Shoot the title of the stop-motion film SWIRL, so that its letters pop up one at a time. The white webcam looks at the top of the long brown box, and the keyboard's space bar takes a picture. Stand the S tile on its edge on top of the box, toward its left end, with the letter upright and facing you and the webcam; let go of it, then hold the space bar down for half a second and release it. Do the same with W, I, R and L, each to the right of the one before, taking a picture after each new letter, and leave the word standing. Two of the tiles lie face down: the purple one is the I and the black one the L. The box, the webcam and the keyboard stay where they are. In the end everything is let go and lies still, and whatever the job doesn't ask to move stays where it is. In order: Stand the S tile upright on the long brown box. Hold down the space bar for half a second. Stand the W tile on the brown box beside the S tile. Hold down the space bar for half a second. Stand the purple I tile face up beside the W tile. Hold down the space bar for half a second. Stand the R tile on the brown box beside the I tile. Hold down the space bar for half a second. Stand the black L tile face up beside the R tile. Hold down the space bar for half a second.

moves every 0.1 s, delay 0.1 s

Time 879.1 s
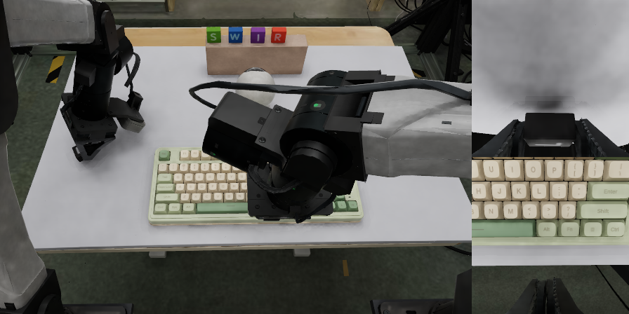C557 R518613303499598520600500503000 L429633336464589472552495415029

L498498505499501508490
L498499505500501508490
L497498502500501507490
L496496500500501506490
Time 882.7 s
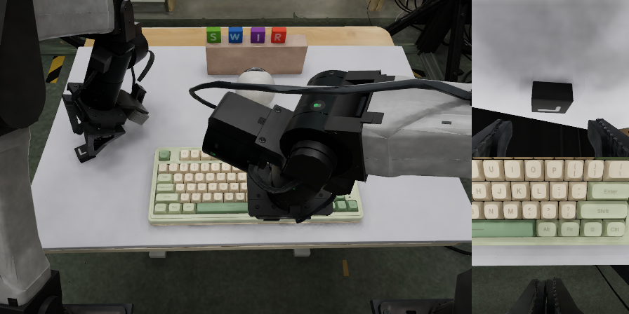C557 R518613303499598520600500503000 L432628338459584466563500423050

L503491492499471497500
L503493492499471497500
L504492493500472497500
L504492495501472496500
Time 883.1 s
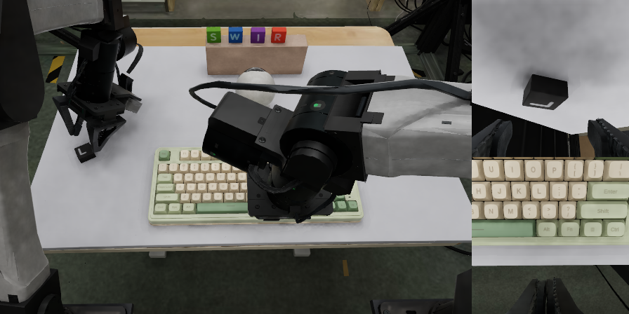C557 R518613303499598520600500503000 L432628338471586458582500442050

L503492495501472496500
L503493496501472497500
L503493497501472497500
L503493497501472497500
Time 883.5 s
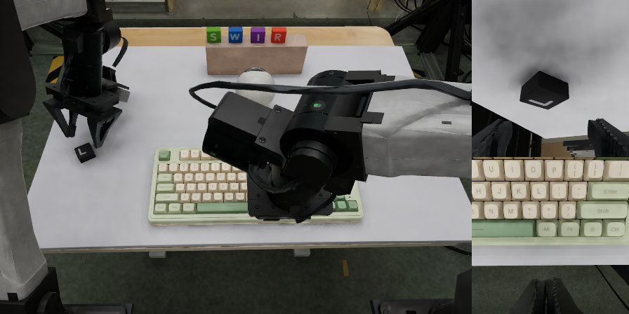C557 R518613303499598520600500503000 L431628339483588456594501465050

L503492497502472497500
L502491498502472497500
L502490499502472498500
L502489500503471498500
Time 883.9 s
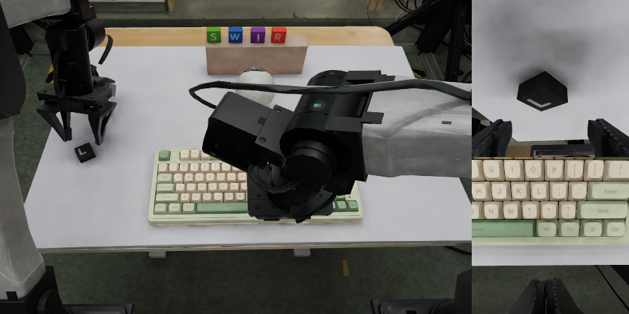C557 R518613303499598520600500503000 L431628339496589455600500491050

L501487501503471498500
L501486501504471498500
L501484502504472499500
L501482502505472499500
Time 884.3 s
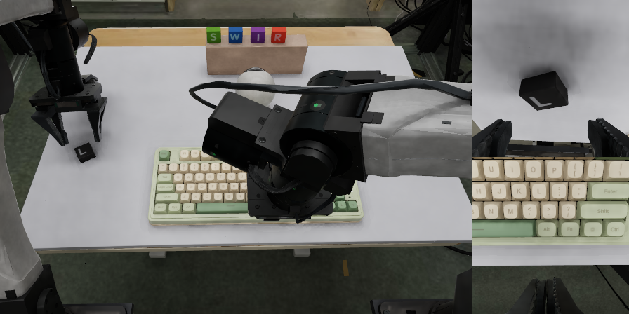C557 R518613303499598520600500503000 L430628339507590457598500518050

L500480503505472499500
L499479503506472499500
L498481502505478499500
L498484499504483499500
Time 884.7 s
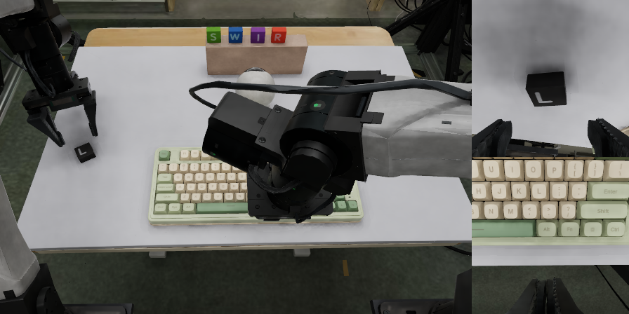C557 R518613303499598520600500503000 L429626340517591462591501542050

L500486499503489499500
L501487499503493499500
L501486501504496499500
L501486500504497499500
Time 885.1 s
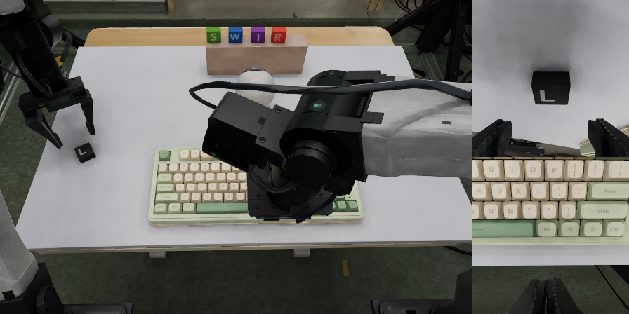C557 R518613303499598520600500503000 L429627339519591463588501548050

L501485500504497499500
L501485500504498499500
L500486500503498499500
L500492499
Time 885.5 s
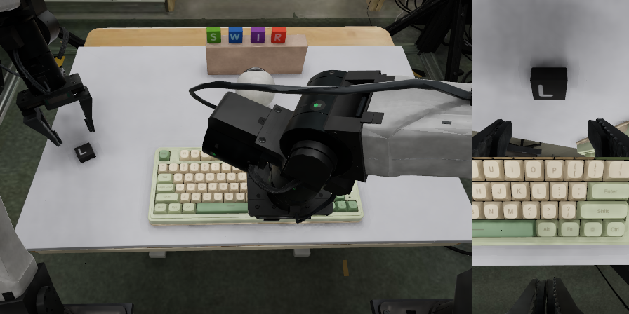C557 R518613303499598520600500503000 L429624340520592467587499550050

L501497498
L501499498
hold
hold
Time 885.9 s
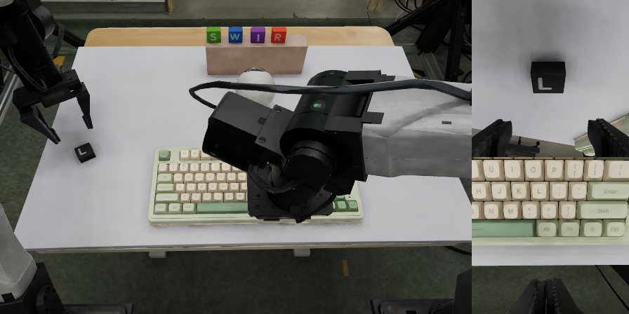C557 R518613303499598520600500503000 L429623339521592467586499550050

hold
hold
hold
hold
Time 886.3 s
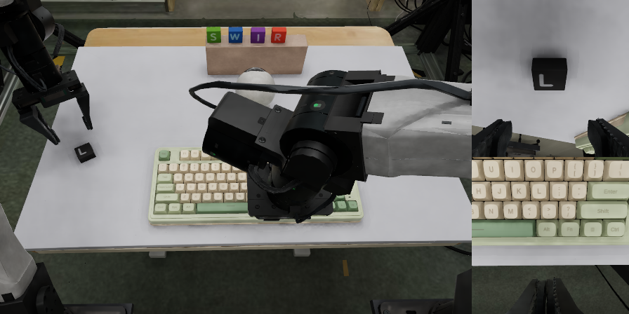C557 R518613303499598520600500503000 L429622339521592466586499550050

hold
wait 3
L501512498
L502520497
L502526496
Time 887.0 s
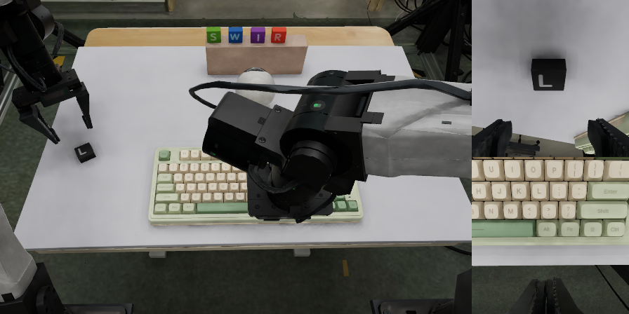C557 R518613303499598520600500503000 L429624339521592466586499550050

L501526499
L501524503503500500500
L501522505
L501521504
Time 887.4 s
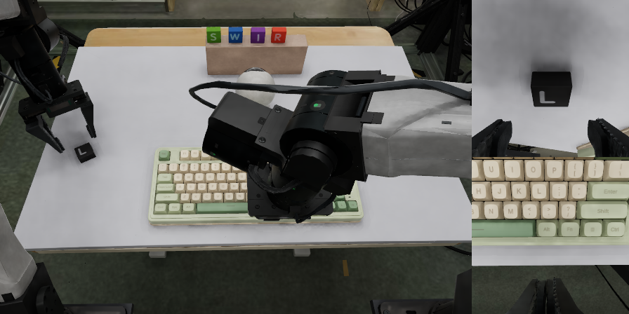C557 R518613303499598520600500503000 L429629338521592467586499550050

L501519504
L501518502
L502518498
L503517495498500500500
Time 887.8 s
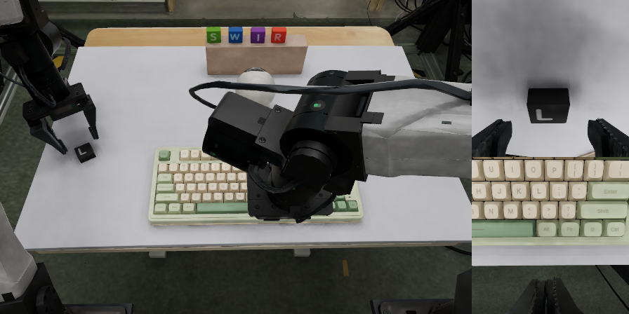C557 R518613303499598520600500503000 L429631339521593468586498550050

L503516494
L502513496
L501512498
L501510499
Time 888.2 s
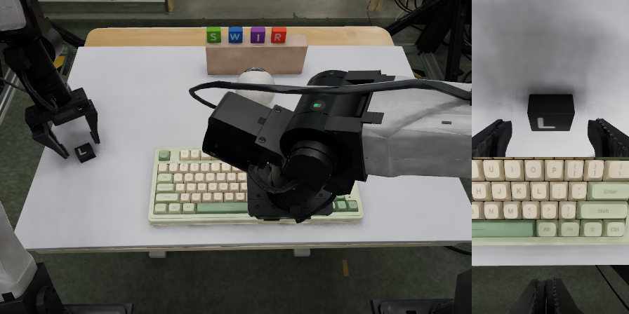C557 R518613303499598520600500503000 L429633338521592468586498551050

L502510498
L502510498
L501510498
L501508498
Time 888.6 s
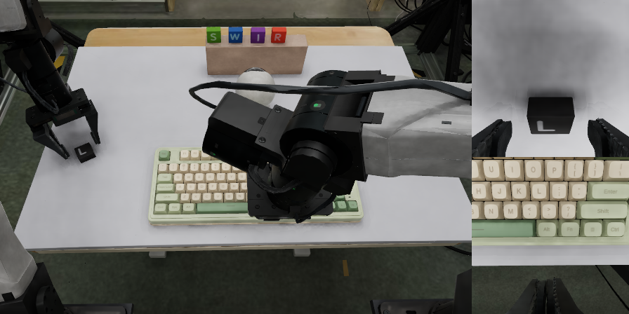C557 R518613303499598520600500503000 L429634338521592467586499551050

L501505499
L500503499
L500501500
hold
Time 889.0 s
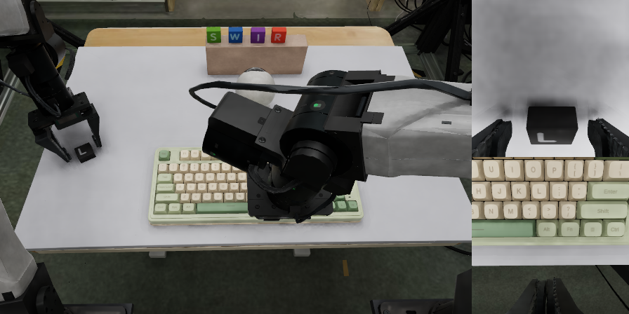C557 R518613303499598520600500503000 L429635338521592467586499551050

hold
hold
L500500499499500500471
L500500499499500500471
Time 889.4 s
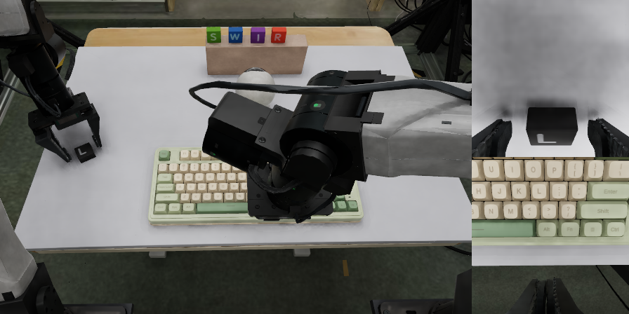C557 R518613303499598520600500503000 L429635338521592467586499551038

L500499500499500500484
L500499500500500500492
L500499500500500500492
L500499500500500500492
R512492505 L500488500
R525484510501500500500 L500476500
R536477513502498499500 L505473504503500502490
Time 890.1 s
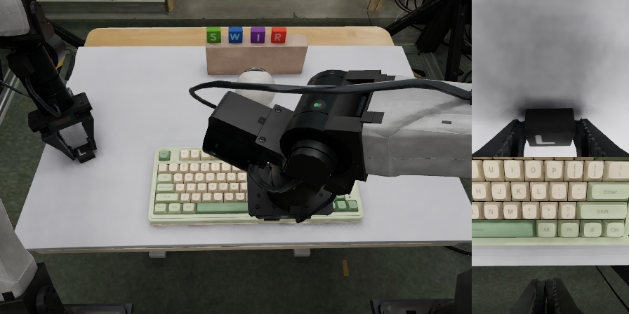C557 R519612304499598520600500503000 L429634338521592466586499551030

R543473511503496498500 L509473508507500504490
R546476508502494495500 L512475510510501506490
R535487503501494494500 L509476509509501506490
R535488503501494494500 L513475515513500507490
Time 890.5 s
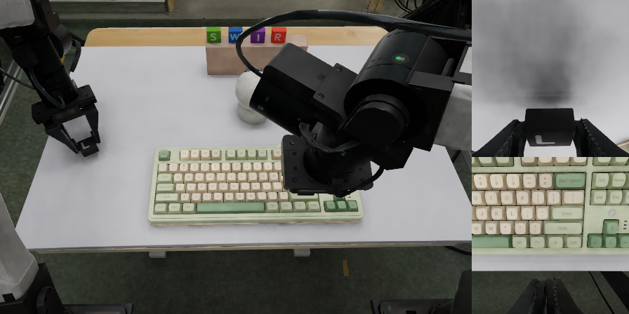C557 R530603309498597524600501503000 L433630340518593469587499550029

R537486504501493494500 L517475521516500509490
R541481507502494495500 L523473526519501510490
R538479509504497497500 L528470530522502511490
R531480510505500500500 L528470532523501511490
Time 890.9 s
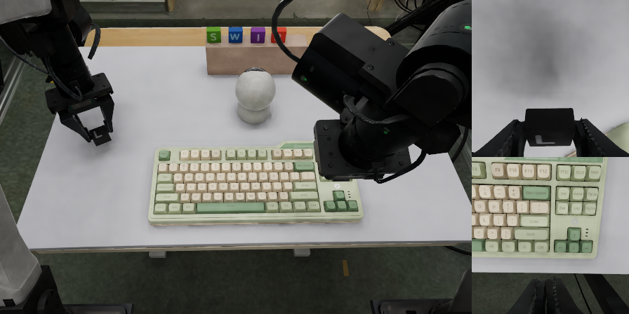C557 R541598312500597526600498506000 L441626344510597478588501547029

R524481512505502502500 L526470533523501510490
R515485509504501502500 L526469535524501510490
R507490504503499501500 L527467537525501509490
R501493501 L528465538526501509490
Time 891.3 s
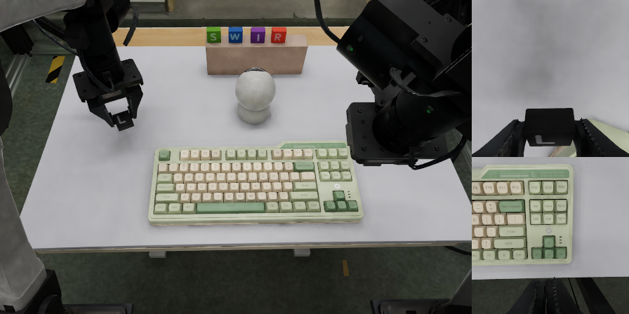C557 R546594314500596529600499502000 L452622350500600492590503543029

R501494500 L530463538527502508490
R501494501 L530462538527502508490
R501494500 L530462538527503508490
R501494501 L531461539527503507490
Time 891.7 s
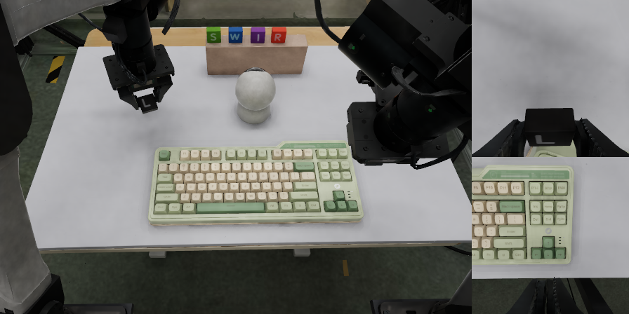C557 R547594314500596529600499504000 L464617357492599509593504537029

R500496501 L532462539526503506490
R500498501 L532465538526503506490
L521474531520501504490
L522479530519501504490
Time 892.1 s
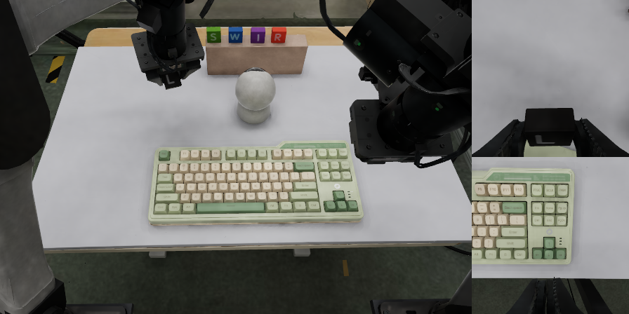C557 R547593314499595530600500504000 L475609364488595528595502532029

L525480532519501505490
L532476537522503505490
L527477531519502503490
L528475530520503503490
